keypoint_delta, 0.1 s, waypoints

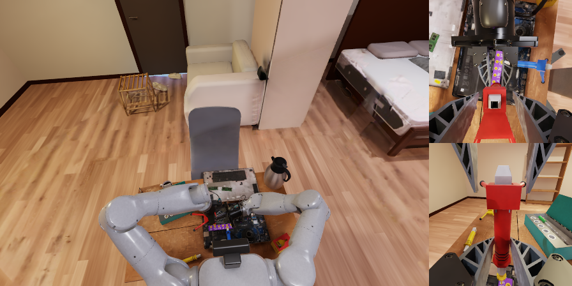R -36 1088 399, -94 23 -25, -25 0 97, 18. L -42 1021 396, 24 97 6, 26 -1 -97, 44. Camera 1251, -3 75 66, 100 3 0

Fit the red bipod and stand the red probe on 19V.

R500500500495501517504501482 L500467500501501498500499507
